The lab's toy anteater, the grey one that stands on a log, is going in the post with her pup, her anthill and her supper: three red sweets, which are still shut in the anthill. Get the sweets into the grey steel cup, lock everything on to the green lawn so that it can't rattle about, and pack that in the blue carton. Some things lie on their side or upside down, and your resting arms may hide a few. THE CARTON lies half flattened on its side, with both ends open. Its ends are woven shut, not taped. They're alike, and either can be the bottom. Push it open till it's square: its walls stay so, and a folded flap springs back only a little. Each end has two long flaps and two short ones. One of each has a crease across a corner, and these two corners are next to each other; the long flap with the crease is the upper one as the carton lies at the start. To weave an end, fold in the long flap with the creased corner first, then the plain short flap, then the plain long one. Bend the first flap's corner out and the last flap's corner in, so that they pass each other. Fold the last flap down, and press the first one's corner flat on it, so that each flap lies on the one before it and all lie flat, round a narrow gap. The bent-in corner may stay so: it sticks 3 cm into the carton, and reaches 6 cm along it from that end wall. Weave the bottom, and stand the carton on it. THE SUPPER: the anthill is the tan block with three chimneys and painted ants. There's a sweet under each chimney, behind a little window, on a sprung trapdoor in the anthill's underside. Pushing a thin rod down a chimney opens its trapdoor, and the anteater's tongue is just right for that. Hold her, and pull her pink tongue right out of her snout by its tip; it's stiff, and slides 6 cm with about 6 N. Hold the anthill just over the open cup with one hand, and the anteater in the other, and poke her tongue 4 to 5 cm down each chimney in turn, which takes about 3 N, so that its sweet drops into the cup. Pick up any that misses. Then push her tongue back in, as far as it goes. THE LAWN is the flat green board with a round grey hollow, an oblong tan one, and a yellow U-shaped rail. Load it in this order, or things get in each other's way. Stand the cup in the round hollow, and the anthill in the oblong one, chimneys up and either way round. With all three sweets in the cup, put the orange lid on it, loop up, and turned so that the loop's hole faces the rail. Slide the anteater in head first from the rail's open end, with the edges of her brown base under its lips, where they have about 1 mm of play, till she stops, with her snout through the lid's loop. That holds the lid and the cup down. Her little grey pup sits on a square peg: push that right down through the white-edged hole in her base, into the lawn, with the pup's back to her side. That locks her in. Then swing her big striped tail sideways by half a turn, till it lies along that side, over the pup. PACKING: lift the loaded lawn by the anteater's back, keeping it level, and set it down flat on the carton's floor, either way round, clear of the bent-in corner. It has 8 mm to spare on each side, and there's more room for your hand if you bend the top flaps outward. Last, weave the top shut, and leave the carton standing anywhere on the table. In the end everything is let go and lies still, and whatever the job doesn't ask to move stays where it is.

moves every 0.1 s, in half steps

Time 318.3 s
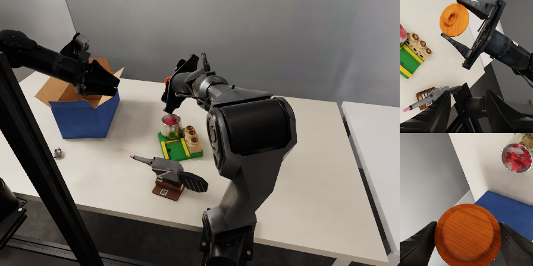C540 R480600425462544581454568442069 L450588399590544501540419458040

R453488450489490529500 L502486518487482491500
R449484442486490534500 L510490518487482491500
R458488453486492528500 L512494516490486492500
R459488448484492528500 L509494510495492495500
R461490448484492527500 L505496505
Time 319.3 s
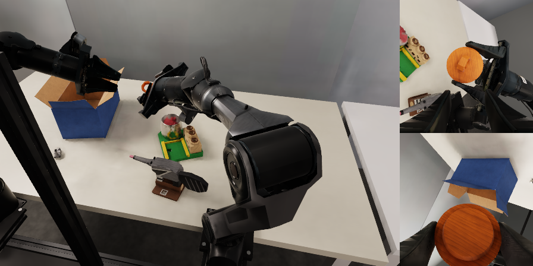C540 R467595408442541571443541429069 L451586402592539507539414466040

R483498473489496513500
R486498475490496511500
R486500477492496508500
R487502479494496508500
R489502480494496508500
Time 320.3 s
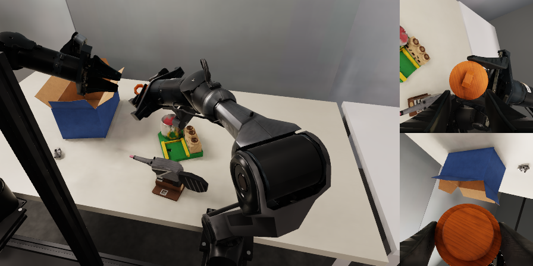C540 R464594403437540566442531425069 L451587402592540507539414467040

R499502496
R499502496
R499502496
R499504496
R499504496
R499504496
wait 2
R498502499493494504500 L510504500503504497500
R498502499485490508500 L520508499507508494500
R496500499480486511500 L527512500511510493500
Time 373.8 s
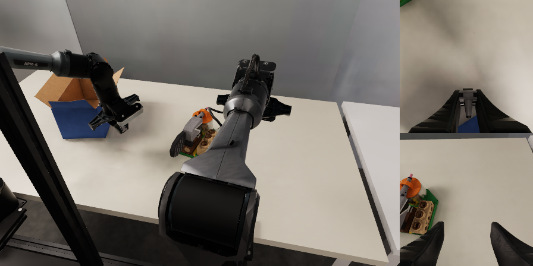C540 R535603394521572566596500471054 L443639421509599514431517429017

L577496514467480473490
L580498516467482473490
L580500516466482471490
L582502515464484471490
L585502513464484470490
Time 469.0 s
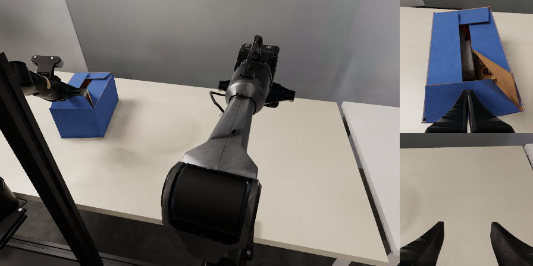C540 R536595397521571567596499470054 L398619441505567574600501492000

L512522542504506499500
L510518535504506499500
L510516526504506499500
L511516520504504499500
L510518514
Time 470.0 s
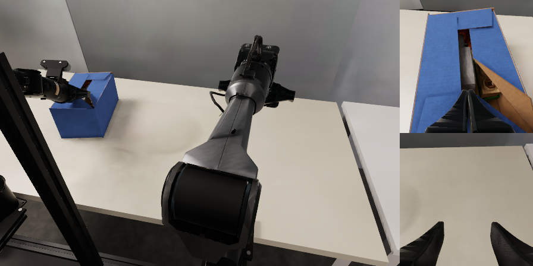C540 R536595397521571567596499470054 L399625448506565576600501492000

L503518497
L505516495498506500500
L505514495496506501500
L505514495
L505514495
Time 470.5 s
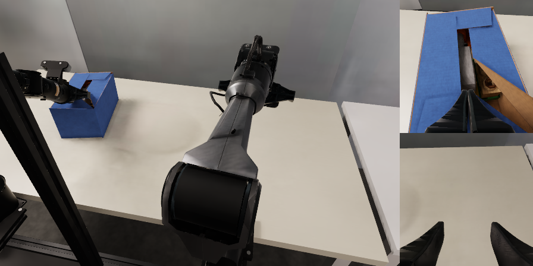C540 R536595397521571567596499470054 L399626449507565576600501491000

L505512495
L505512495
L505512495
L505512495
L505512495
L505512495
L505512495
L503512495
L505512495
L502476500498500500500
L501440506500498500500
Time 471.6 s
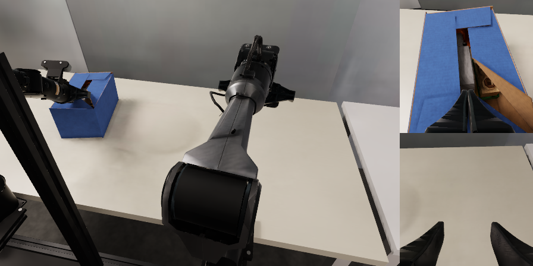C540 R536595397521571567596499470054 L399625449507566575600501491000

L501406520500492498500
L497386532501484496500
L529398526489482490500
L560414519480482486500
L582464499471488490500
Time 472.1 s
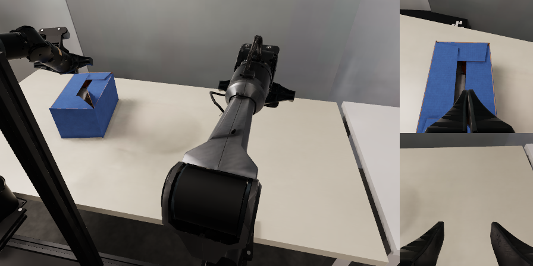C540 R536595397521571567596499470054 L404604455502570572600493504000

L587502483466492496500
L573522478469494501500
L556542474472494505500
L539552474475494508500
L529556477477496508500
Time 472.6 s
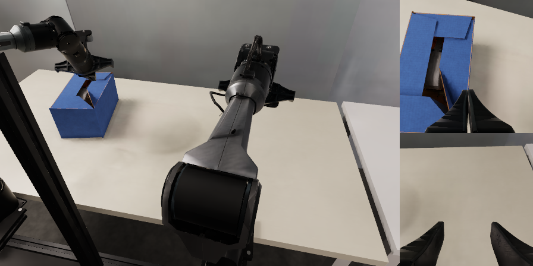C540 R536595397521571567596499470054 L417611451497583555599497510000

L521540485485498506500
L513532495491498504500
L507528502
L503526505499500502500
L501524506
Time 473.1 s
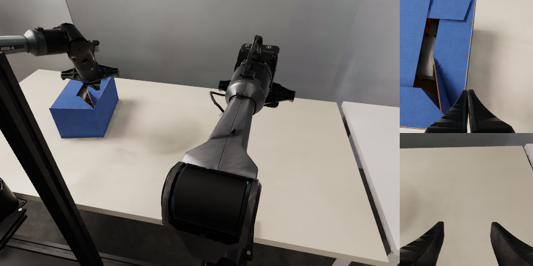C540 R536595397521572567596499470054 L419618449494587549599501512000

L504522507500502502500
L504522507
L502520508500502502500
L502520510
L502516510
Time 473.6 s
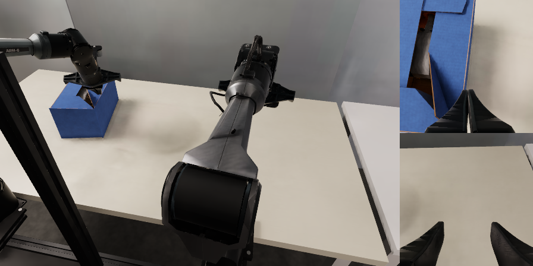C540 R536595397521572567596499470054 L419622449493588547599502512000

L502510508
L502506508
L501504506
L501502506
L499502506
L499502506
L499502506
L501500506
L502500508
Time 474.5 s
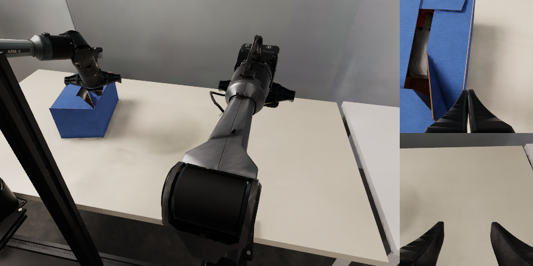C540 R536595397521572567596499470054 L419623450493588547599502512000

L501500506
L501500506
L501500504
L501500504
L501500504
L501500504
L501500504
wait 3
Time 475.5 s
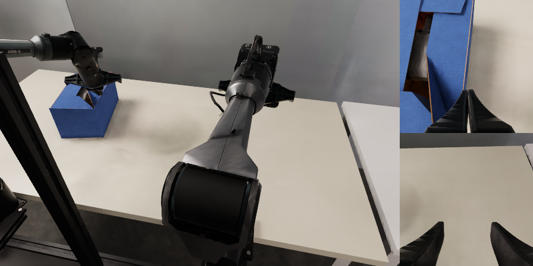C540 R536595397521572567596499470054 L419623450493587548599502511000

hold
hold
L475500490
L452498479
L456494480
L458494481
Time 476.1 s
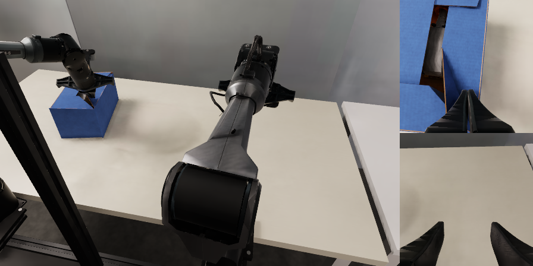C540 R536595397521572567596499470054 L413624448492588548599502512000

L463500482
L462504480
L472502484
L481508488
L486514493
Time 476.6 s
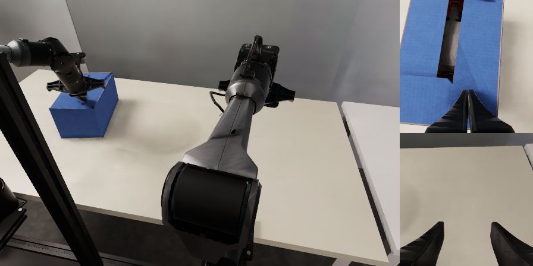C540 R536595397521572567596499470054 L407625445493587549599501511000

L488516495
L488518495
L488522493
L486524491494498501500
L486524491494496501500
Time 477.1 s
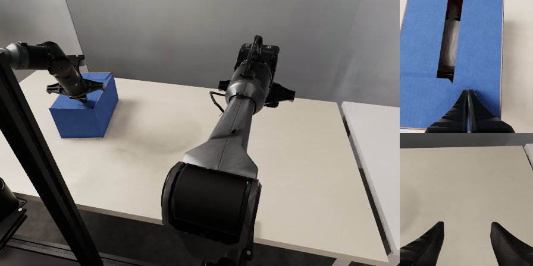C540 R536595397521572567596499470054 L407626445495586550600500510000

L486522491495496503500
L487522489493496504500
L487522489493498504500
L487522489493498504500
L487522489493498504500
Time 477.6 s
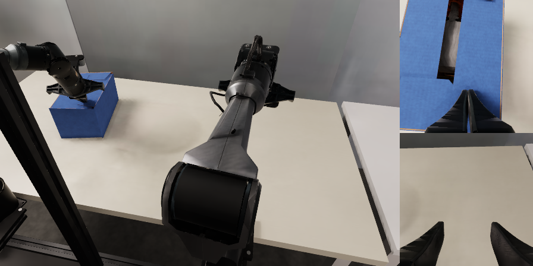C540 R536595397521572567596499470054 L407627445496586551599499510000

L487522489493498506500
L487520489491498506500
L487522489491498506500
L487522489491498506500
L487522489491498504500
L487522489491498504500
L487522489491496506500
L487522489491496506500
L487520487491498504500
L484482485497498503514
L480442486500500500506
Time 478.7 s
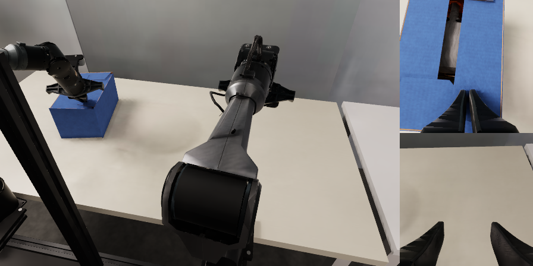C540 R536595397521572567596499470054 L407626445496586551599499510004

L482404469503500497525
L492376459507500496523
L498368447509500496540
L502368440509502496531
L500412455503502497517
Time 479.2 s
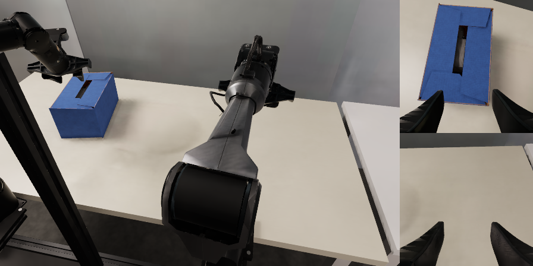C540 R536595397521572567596499470054 L405602438498582557599495511058

L498456474
L499486486
L502494489
L502492491
L502492491
L500492492
L502492491
L502492491
L500492492
L500492492
L500492492
L500492492
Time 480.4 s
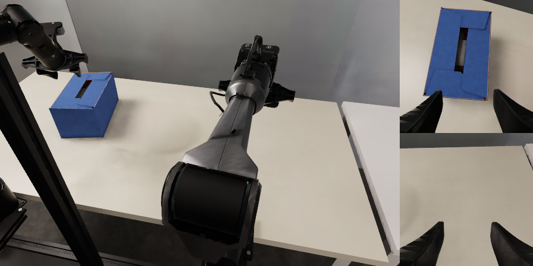C540 R536595397521572567596499470054 L405599436498582557599496510059

L501492494
L501494494
L501496496
L501496498
L501498498
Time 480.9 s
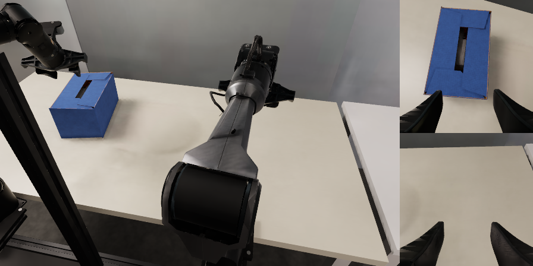C540 R536595397521572567596499470054 L405599436498583556599496510059

L501498498
L501498498
L501498498
L501498498
L501496498
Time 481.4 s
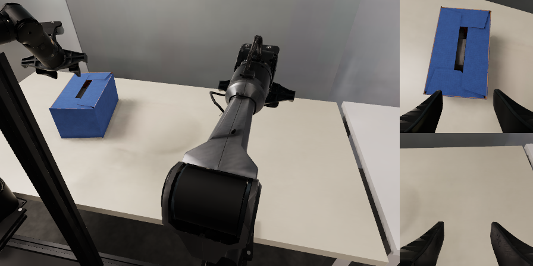C540 R536595397521572567596499470054 L405599436498583556599495510059

done
